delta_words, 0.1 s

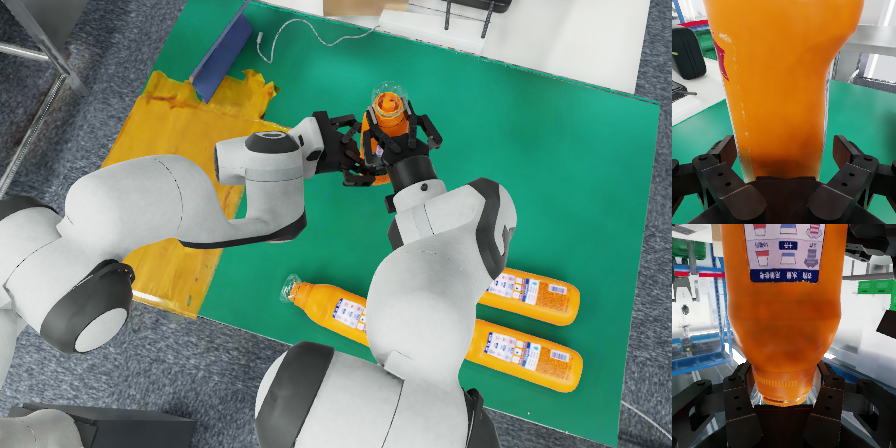R 92 891 512, -29 -1 96, -96 1 -29, 50. L 88 1037 514, 90 34 26, 28 1 -96, 85. Camera 1223, 0 95 32, 100 0 0

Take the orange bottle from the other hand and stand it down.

R close 40 L right 1 up 3 away 3 tipaway 0 close 40
